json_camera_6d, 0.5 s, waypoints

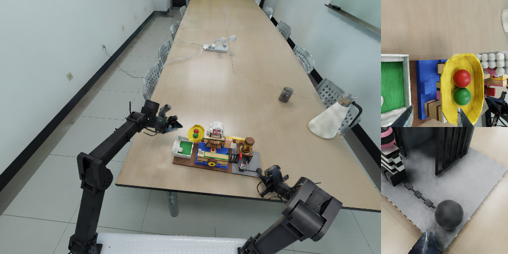R 363 255 844, -42 -23 88, 87 -37 32, 0. L -63 3 849, 74 18 65, 67 -33 -67, 38. Camera 820, 2 -67 -74
{"right": {"position": [0.363, 0.255, 0.844], "rotation": [-0.253, -0.901, -0.353, 0.870, -0.372, 0.324], "gripper": 0.000}, "left": {"position": [-0.063, 0.003, 0.849], "rotation": [-0.095, -0.928, 0.361, 0.667, -0.329, -0.668], "gripper": 0.038}}

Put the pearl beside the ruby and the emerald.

{"right": {"position": [0.363, 0.255, 0.844], "rotation": [-0.254, -0.900, -0.353, 0.870, -0.372, 0.323], "gripper": 0.000}, "left": {"position": [-0.099, 0.020, 0.859], "rotation": [-0.498, -0.603, 0.623, 0.619, -0.750, -0.231], "gripper": 0.039}}
